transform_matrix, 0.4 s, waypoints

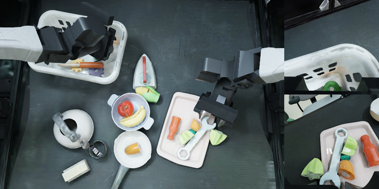R -52 -223 26, -71 24 -66, 46 87 -19, 58. L 193 109 38, 56 -40 -73, -53 -85 7, 31. Camera -118 -10 718, 21 0 -98, -2 -100 -1
right matrix: -0.525 0.463 -0.714 -0.052 0.441 0.865 0.237 -0.223 0.728 -0.191 -0.659 0.026; gripper: 0.058
left matrix: 0.642 -0.529 0.555 0.193 -0.347 -0.846 -0.405 0.109 0.684 0.067 -0.727 0.038; gripper: 0.031

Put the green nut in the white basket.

right matrix: -0.520 0.461 -0.719 -0.054 0.452 0.863 0.226 -0.224 0.725 -0.207 -0.657 0.023
left matrix: 0.644 -0.521 0.560 0.196 -0.332 -0.850 -0.409 0.109 0.689 0.077 -0.721 0.030; gripper: 0.002
